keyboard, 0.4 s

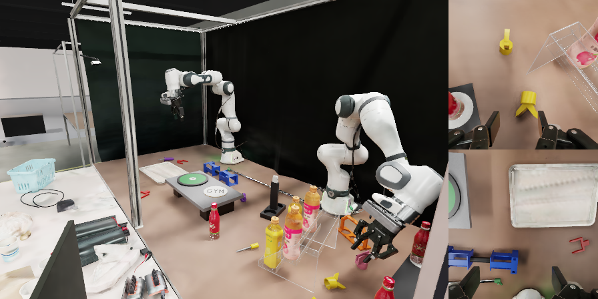R -328 306 1812, 10 99 12, -61 -3 79, 87. L 467 583 727, -54 84 2, -34 -23 91, 51. Camera 755, 0 28 96, 100 0 0

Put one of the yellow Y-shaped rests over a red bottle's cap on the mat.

R> x1 L> a5 f37 w6 i1 e2 j2
